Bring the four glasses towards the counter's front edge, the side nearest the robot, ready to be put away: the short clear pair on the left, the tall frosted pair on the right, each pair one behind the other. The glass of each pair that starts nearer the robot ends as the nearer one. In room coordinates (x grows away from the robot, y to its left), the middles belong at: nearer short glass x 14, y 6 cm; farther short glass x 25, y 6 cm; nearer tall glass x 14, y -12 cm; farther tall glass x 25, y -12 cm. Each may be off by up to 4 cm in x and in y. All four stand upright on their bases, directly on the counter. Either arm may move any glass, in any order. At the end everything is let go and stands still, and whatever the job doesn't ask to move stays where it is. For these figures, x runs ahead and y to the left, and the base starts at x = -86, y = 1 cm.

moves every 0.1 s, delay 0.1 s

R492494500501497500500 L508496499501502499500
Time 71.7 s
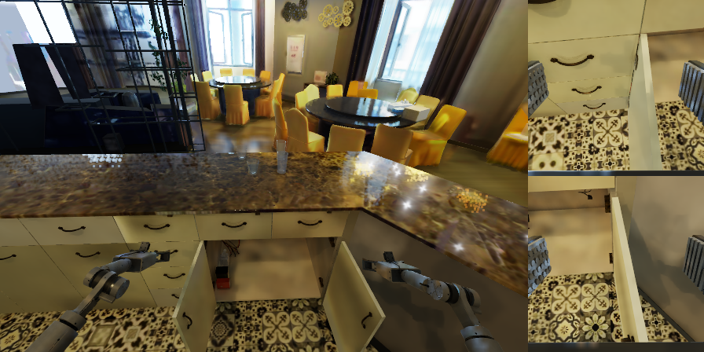C532 R609686388503567574600500497082e608631253 L392683396503566575600502494082e382631261 E500534

R484487500502495500500 L516490499503505498500
R474478500503492501500 L524485496504508499500e483496492
R465472499504489501500 L531481494505510500500e480495491
R460467499505487501500 L538477493506512500500
R457464499505485501500e521495505 L542476491506513499500
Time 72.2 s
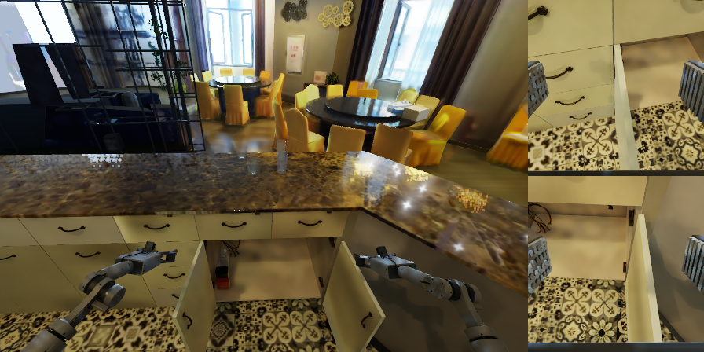C532 R593673388489562578599500514082e612630252 L406674393517560579598499480082e376629257 E500534

R457463499505485501500e522494509 L544475491507513499500
R457463499505486502500 L544474492507513499500
R456463499505485502500 L544475491506513499500e478493502
R455463500505485502500 L543474491506514498500e477492505
R456462500504486503500 L544475490506514498500
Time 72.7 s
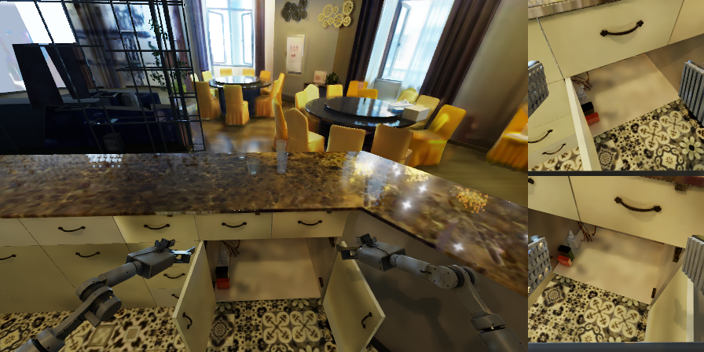C532 R569654387465555576591500542082e622627258 L430660387540548578590499456082e369627255 E500534

R455461500504485503500 L544474491506513497500
R457463500505485503500 L541476492506513497500
R459465500504487504500 L538478492506512498500
R465470500503489503500 L532482493505510498500
R470473500503490503500 L528485494503508498500
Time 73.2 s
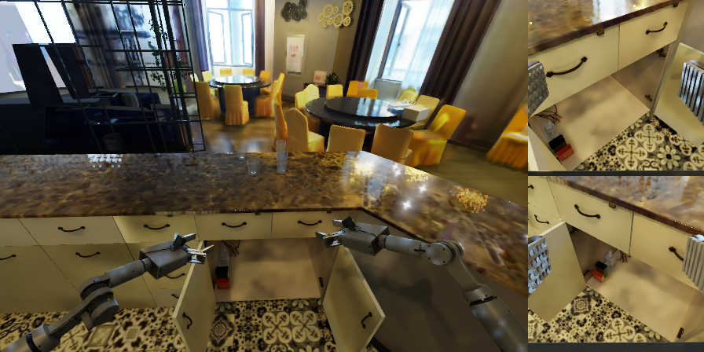C532 R546635387443547568577500564082e627623271 L451647381559537572578498437082e363625259 E500534

R478479500502493502500 L521488496503506499500
R484485501502495501500 L515492498502505500500
R492492501501497501500 L508497500
R499497501 L502499501
R500499501
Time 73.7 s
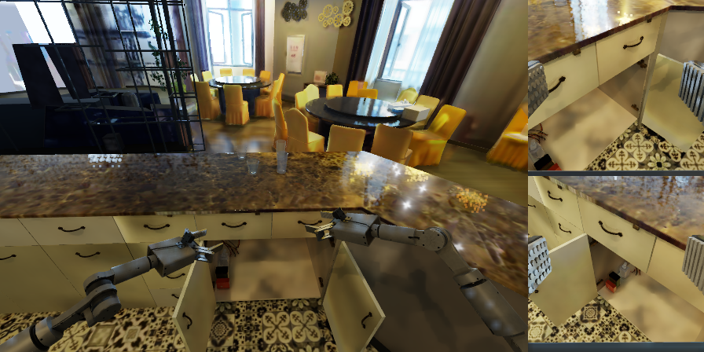C532 R539629387437544564571500571082e627621278 L457642379564534569573499432082e361624264 E500534

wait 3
B505500499
B510501499
B515501499
B518501499
B518501499
B518501499
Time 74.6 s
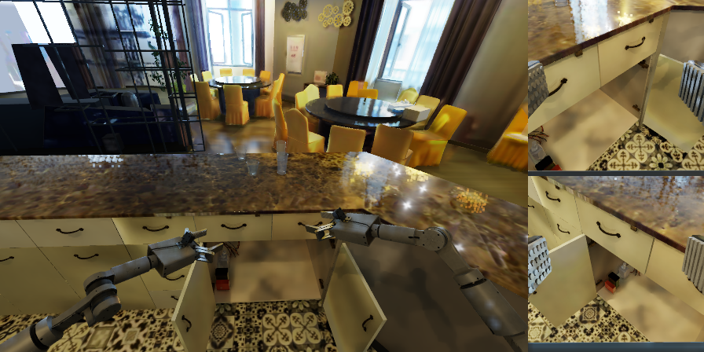C532 R539629387437544563571500571082e627621277 L457642379564534568573499432082e361623264 E500534

B518501499
B518501498
B518501499
B518501499
B518501499
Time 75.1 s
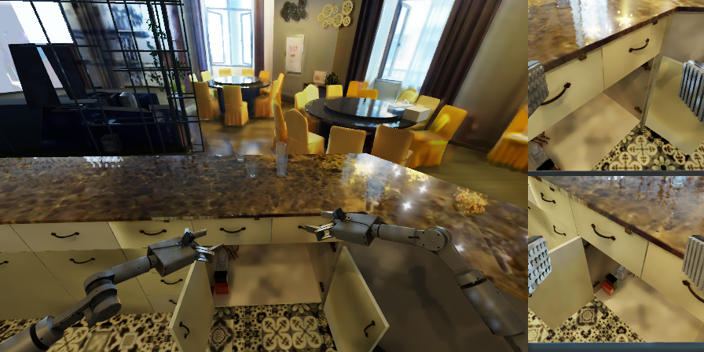C532 R539629387437544563571500571082e627621277 L457642379564534568573499432082e361623264 E500534

B518502499
B517502498
B517502499
B517501499
B518501499
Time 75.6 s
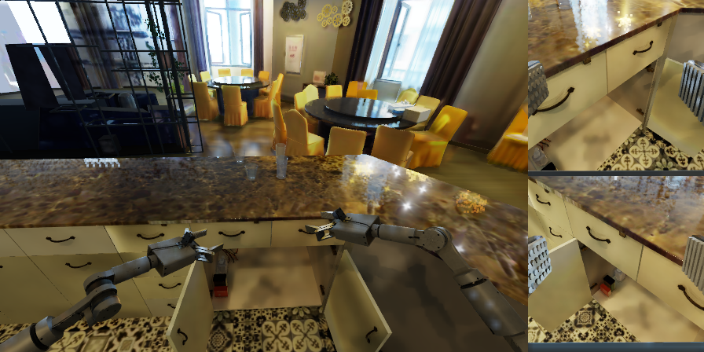C532 R539629387437544563571500571082e627621277 L457642379564534568573499432082e361623264 E500534

B518501499
B518501498
B518501498
B518501498
B518501499
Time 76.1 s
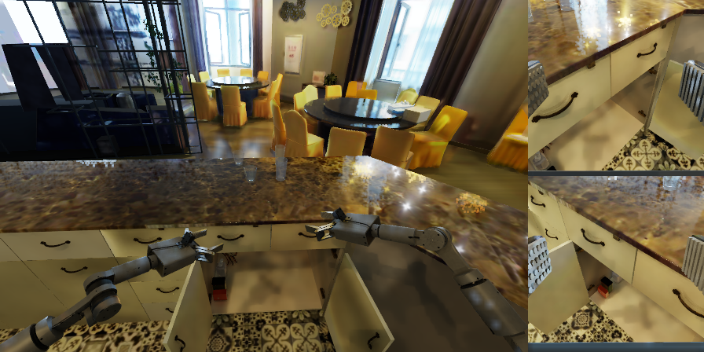C532 R539629387437544563571500571082e627621278 L457642379564534568573499432082e361623264 E500534

B518501499
B518502499
B518502499
B518502499
B518501499
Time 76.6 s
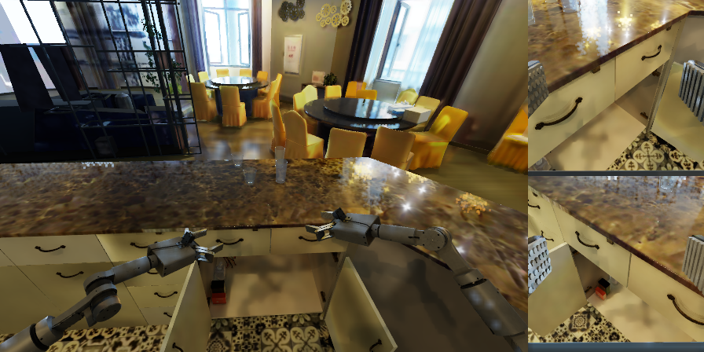C532 R539629387437544563571500571082e627621277 L457642379564534568573499432082e361623264 E500534

B517501499
B517501498
B517501499
B518501499
B518501499
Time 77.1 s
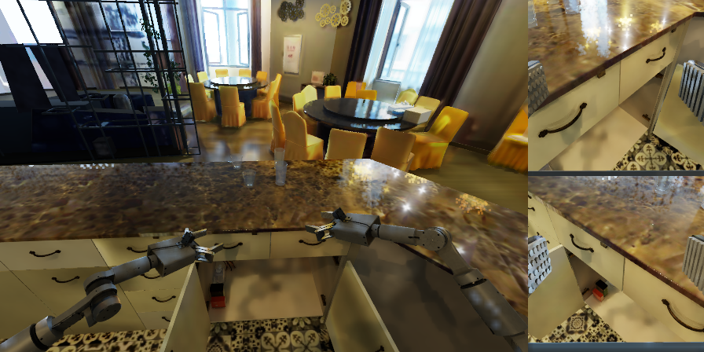C532 R539629387437544563571500571082e627621277 L457642379564534568573499432082e361623264 E500534

B518501498
B518501498
B518502499
B518502499
B518502499
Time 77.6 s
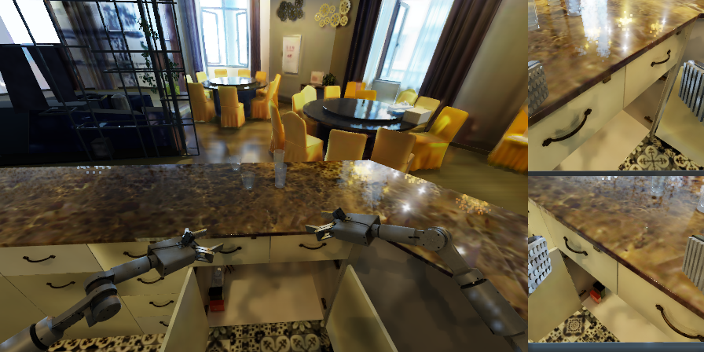C532 R539629387437544563571500571082e627621277 L457642379564534568573499432082e361623264 E500534

B518501499
B517501499
B517501498
B517501499
B518501499
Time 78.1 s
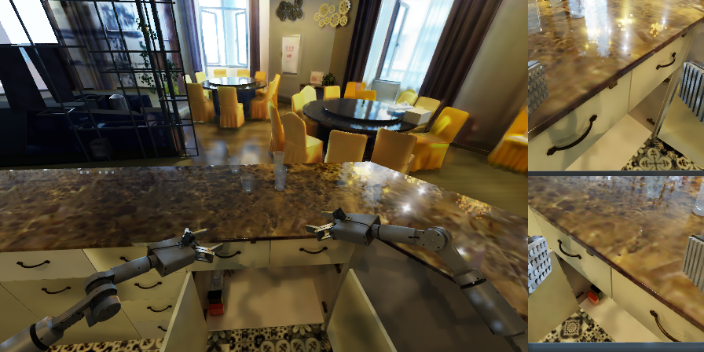C532 R539629387437544563571500571082e627621278 L457642379564534568573499432082e361623264 E500534

B518501499
B518501498
B518501498
B518501499
B518502499
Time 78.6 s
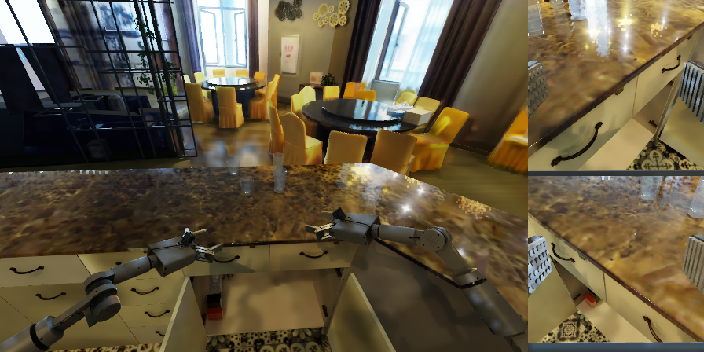C532 R539629387437544563571500571082e627621277 L457642379564534568573499432082e361623264 E500534

B518502499
B518502499
B518501499
B518501499
B518501498
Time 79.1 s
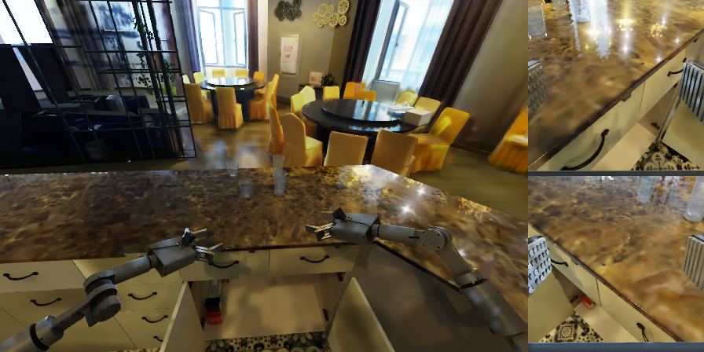C532 R539629387437544563571500571082e627621277 L457642379564534568573499432082e361623264 E500534

B517501499
B517501499
B517501498
B518501499
B518501499
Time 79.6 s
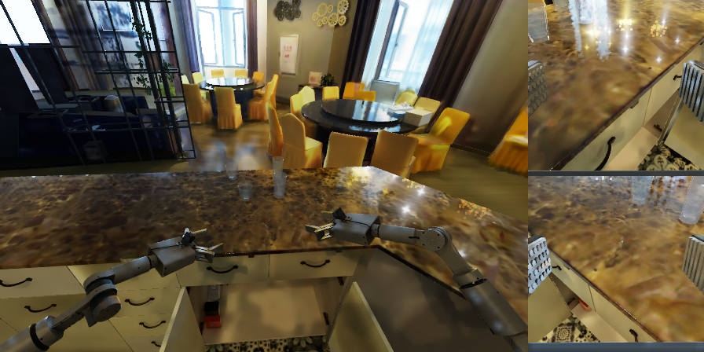C532 R539629387437544563571500571082e627621277 L457642379564534568573499432082e361623264 E500534

B518501499
B518501499
B518501498
B518501498
B518501499
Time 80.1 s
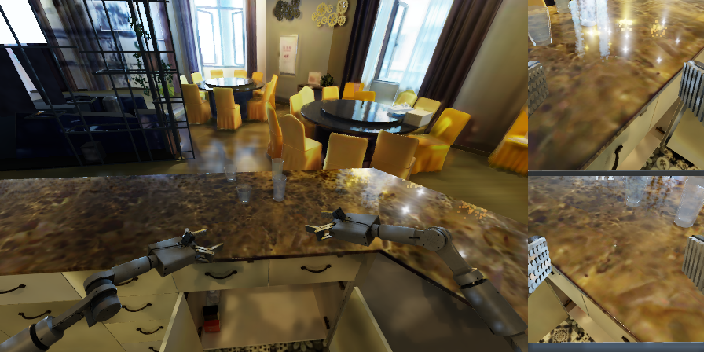C532 R539629387437544563571500571082e627621278 L457642379564534568573499432082e361623264 E500534

B518501499
B518501499
B517501499
B517501499
B517501499
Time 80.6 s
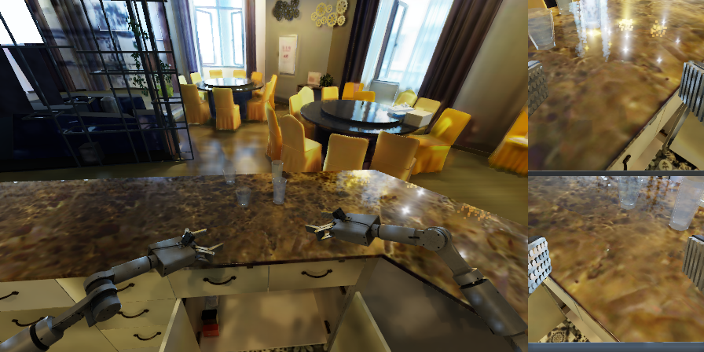C532 R539629387437544563571500571082e627621277 L457642379564534568573499432082e361623264 E500534

B518501499
B518501498
B518502498
B518501499
B518501499
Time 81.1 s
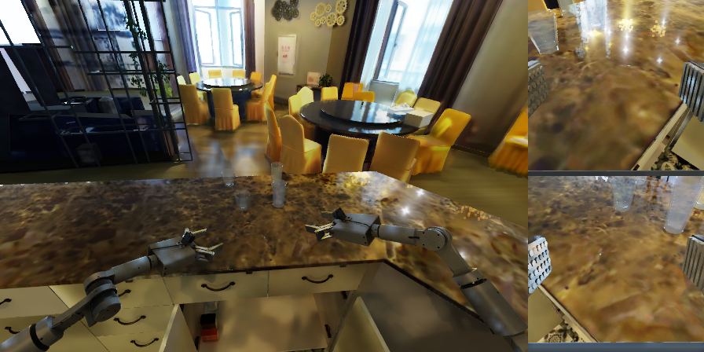C532 R539629387437544563571500571082e627621277 L457642379564534568573499432082e361623264 E500534

B518501499
B518501498
B518501499
B518501499
B518501499
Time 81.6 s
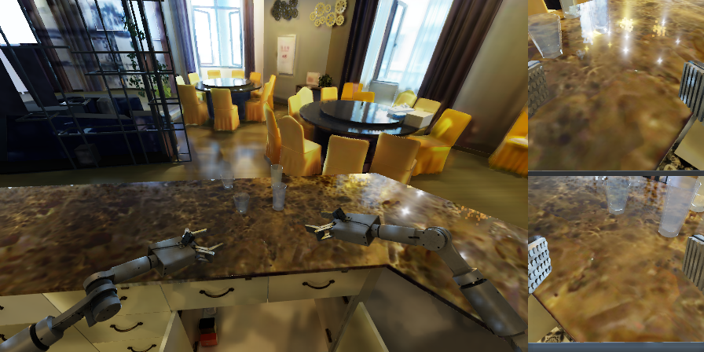C532 R539629387437544563571500571082e627621277 L457642379564534568573499432082e361623264 E500534

B518501498
B517501498
B517501499
B517501499
B518501499
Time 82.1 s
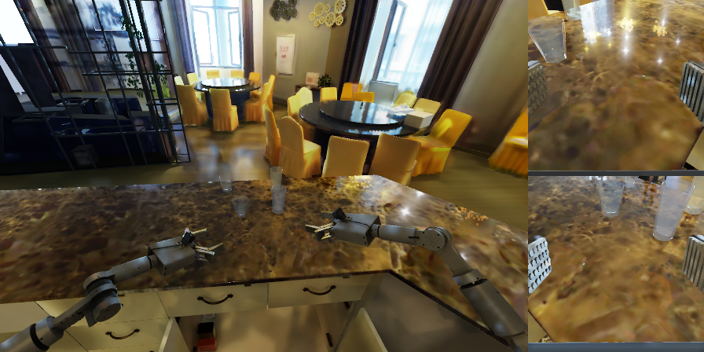C532 R539629387437544563571500571082e627621278 L457642379564534568573499432082e361623264 E500534

B518501499
B518501499
B518501499
B518501499
B518501499
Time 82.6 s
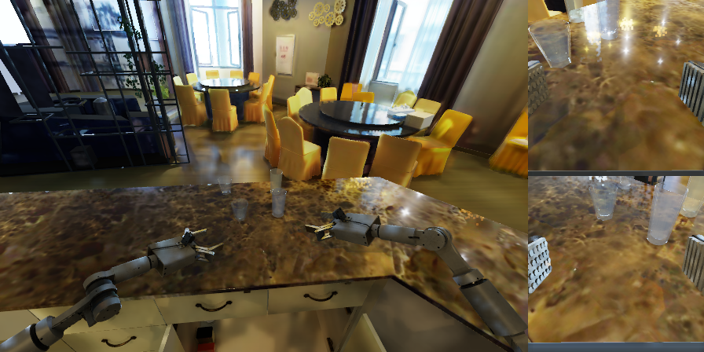C532 R539629387437544563571500571082e627621277 L457642379564534568573499432082e361623264 E500534

B518501498
B518501498
B517501499
B517501499
B517501499
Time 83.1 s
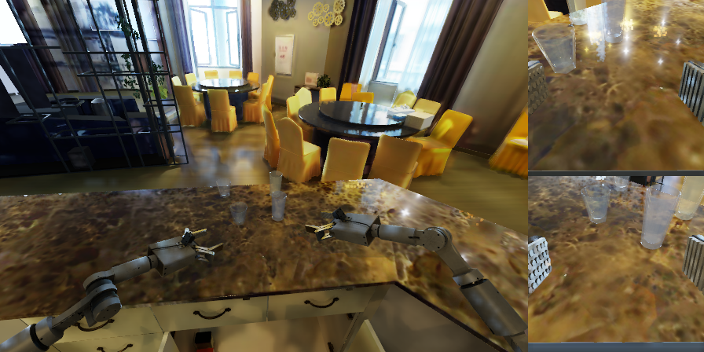C532 R539629387437544563571500571082e627621277 L457642379564534568573499432082e361623264 E500534

B518501499
B518501499
B518500499
B518500498
B518500498
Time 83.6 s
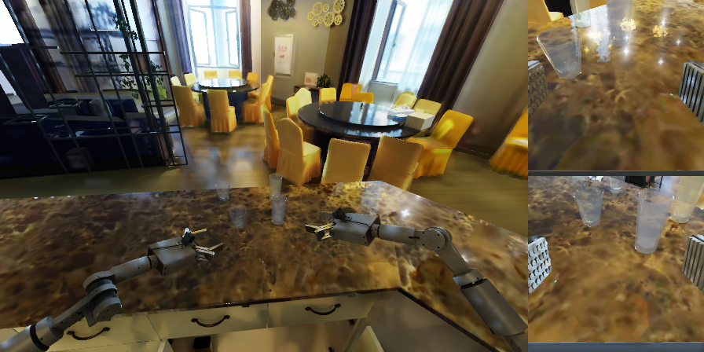C532 R539629387437544563571500571082e627621278 L457642379564534568573499432082e361623264 E500534

B518500499
B518500499
B518500499
B518500499
B518500499
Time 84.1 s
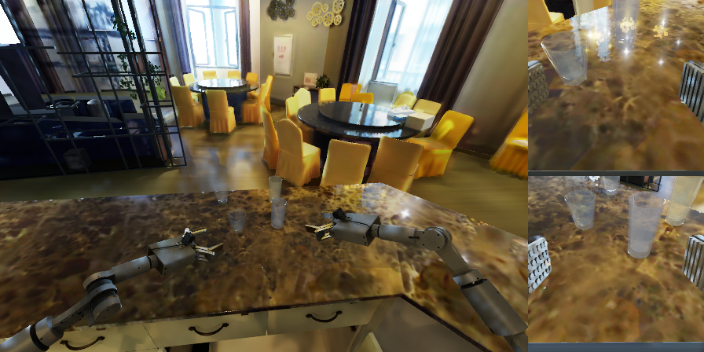C532 R539629387437544563571500571082e627621277 L457642379564534568573499432082e361623264 E500534

B518500498
B518500498
B517500499
B517501499
B517501499
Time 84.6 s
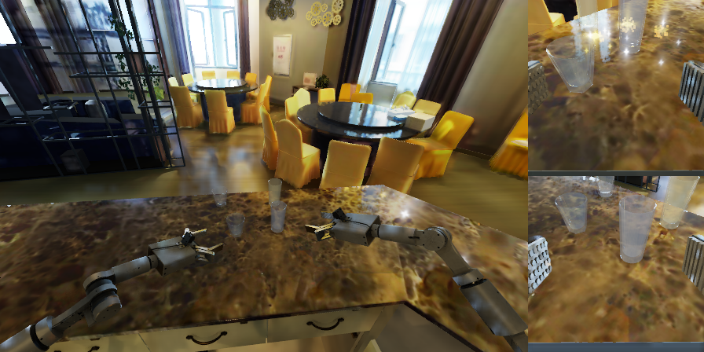C532 R539629387437544563571500571082e627621278 L457642379564534568573499432082e361623264 E500534

B518500499
B518500499
B518500499
B518500498
B518500498
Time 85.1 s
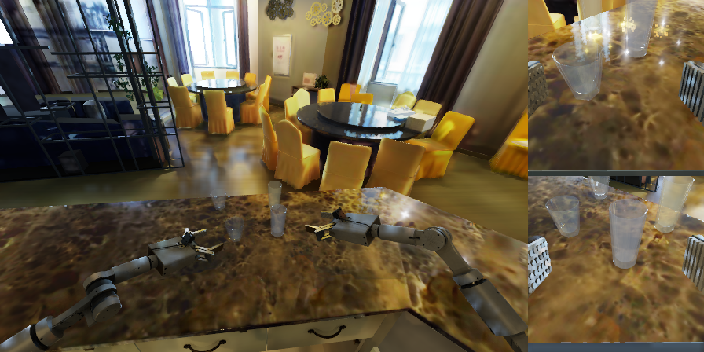C532 R539629387437544563571500571082e627621277 L457642379564534568573499432082e361623264 E500534

B518500499
B518500499
B518500499
B518500499
B518500499
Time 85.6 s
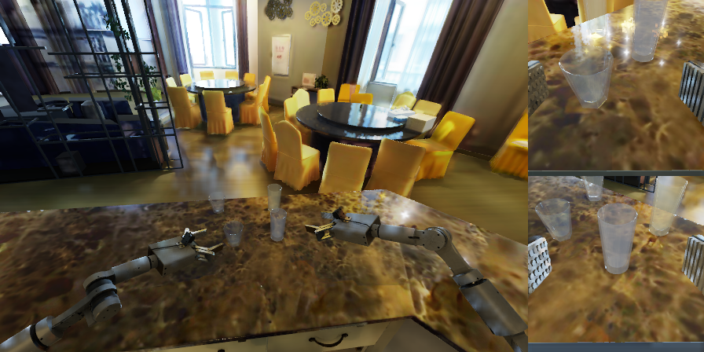C532 R539629387437544563571500571082e627621277 L458642379564534568573499432082e361623264 E500534

B518500499
B518500499
B513500499
B507500499
hold
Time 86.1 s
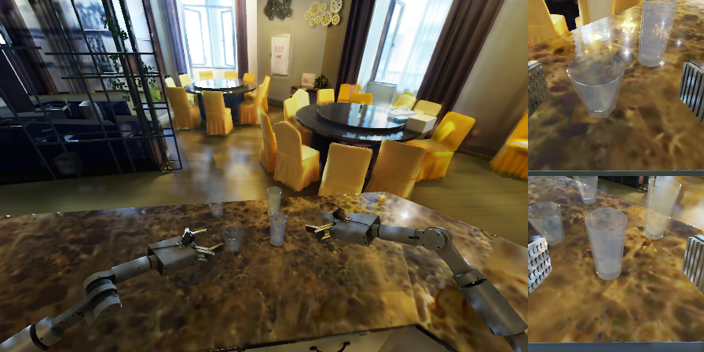C532 R539629387437544563571500571082e627622277 L458642379564534568573499432082e361624263 E500534

hold
hold
R500507500e500507500 L500507500e500507499
R500514500e500514500 L500514500e500514499
R500517500e500518500 L500517500e500518499
R500518500e500518500 L500518500e500518500
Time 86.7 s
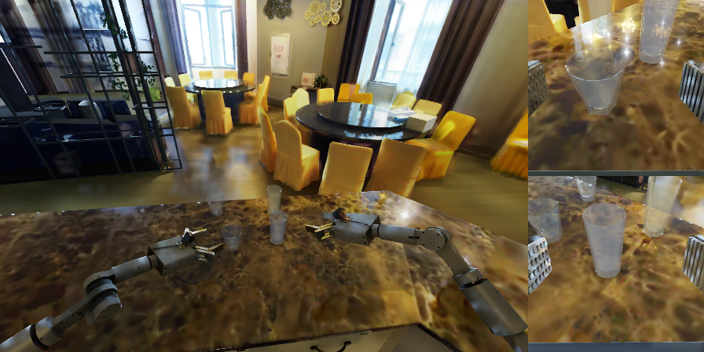C532 R539629387437544563571500571082e627621278 L457643379564534568573499432082e361623264 E500534

R500518500e500518499 L501518500e500518500
R501518500e500518500 L500518500e500518500
R501518500e500518500 L500517500e500518500
R500517500e500518500 L500517501e500518500
R500517500e500517500 L500518500e500517499
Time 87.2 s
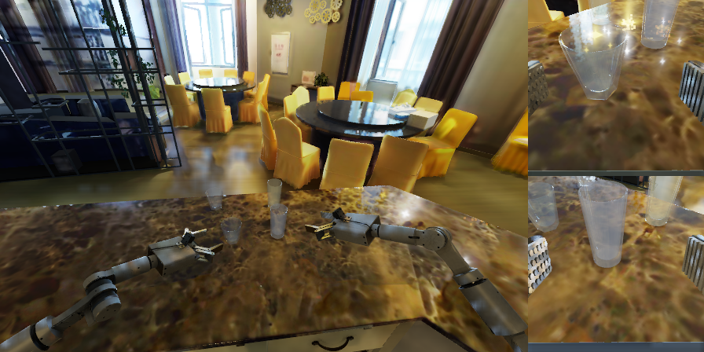C532 R539629387436544563571500571082e627621278 L457643379564534568573499432082e361623264 E500534

R500518500e500518500 L500518500e500517499
R500512500e500512500 L500512500e499512500
R500506500e500506500 L500506500e499506500
R500503500e500504500 L500503500e500504500
R500503500e501504501 L500502500e500505500
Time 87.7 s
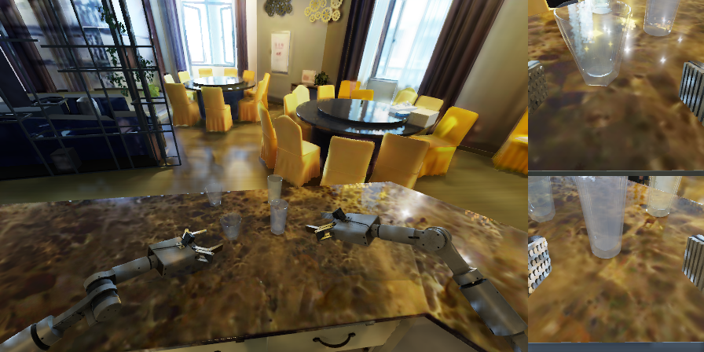C532 R539630387437544563571500571082e627622277 L457643379564535568573500432082e361624264 E500534

R500503500e501505501 L501503500e499505501
R500503500e501506501 L501503500e499506501
R500503500e501505500 L501503500e499505500
R501503500e501504500 L500502500e499504500
R501503500e501504500 L500503500e499505500
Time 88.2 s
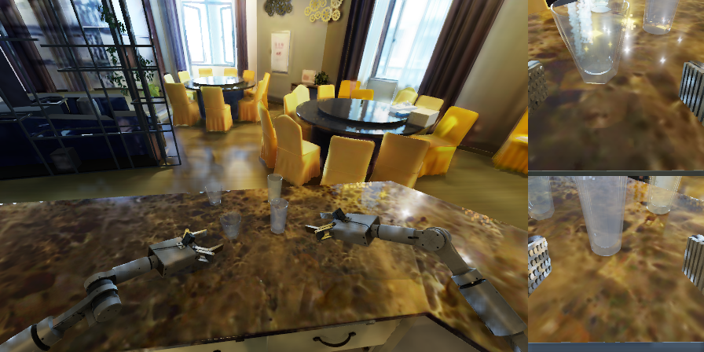C532 R539630387437544563571500571082e627622277 L457643379564535568573499432082e361624264 E500534

R500502500e501505501 L500503500e499505500
R500503500e500504500 L500503500e499504500
R500503500e500504500 L500503500e500504500
R500503500e500504501 L500503500e500505500
R500503500e501505501 L500503500e499505500
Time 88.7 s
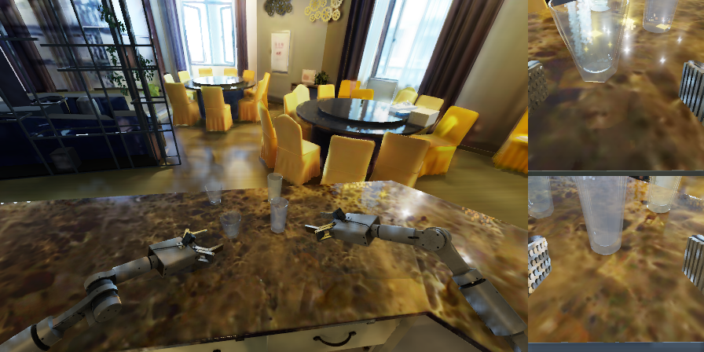C532 R539630387437544563571500571082e627622277 L458643379564534568573500432082e361624264 E500534

R500503500e501506502 L500503500e498506501
R500503500e500505500 L501503500e499505500
R500503500e500504500 L500503500e500504500
R500503500e501504501 L500503500e499505500
R500503500e501505501 L500502500e499505501
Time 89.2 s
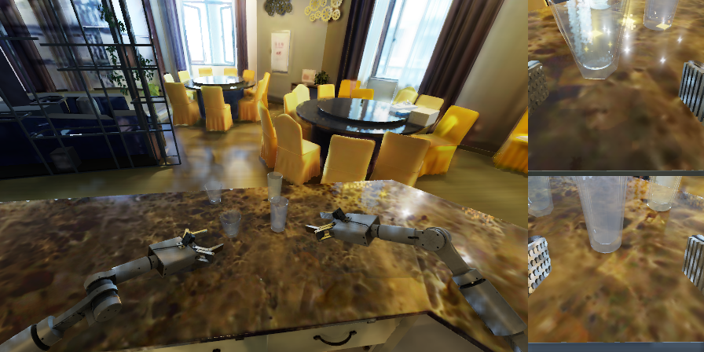C532 R539630387437544563571500571082e627621278 L458643379564534568573499432082e361623264 E500534

R500503500e500505500 L500503500e499504500
Re500502500 Le500502500
Re501502500 Le500502500
Re501502501 Le500502500
Re500502500 Le499502501
Re500502500 Le499502501
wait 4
R493501505 L501500506
R485502510 L502501511501499499500
R477503515 L503501515
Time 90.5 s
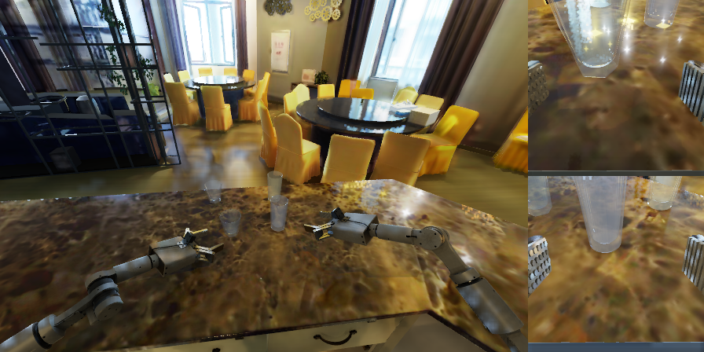C532 R536630389437544563571500571082e624621280 L457643382564534569573499432082e362624266 E500534

R471502519500499501500 L503501518
R471501518 L502500518500499500500
R474502517500499500500 L503499517
R480501513 L503499513
R484500509500499501500 L502500510500499500500
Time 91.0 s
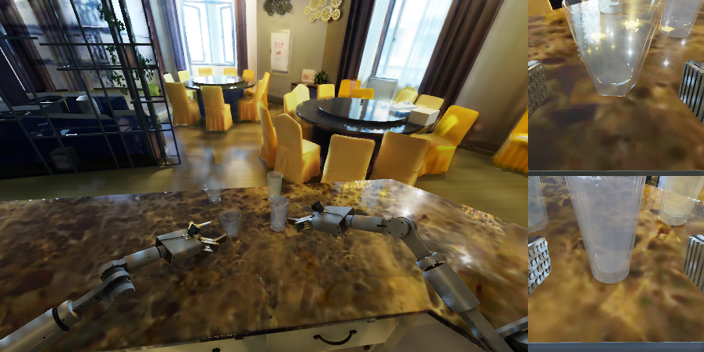C532 R523631399436544563570500572082e614621288 L459643390563533570574500433082e365624271 E500534

R491500505 L501501506
R498501501
hold
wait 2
R493503504 L506503505
R485506507500499499500 L512506510
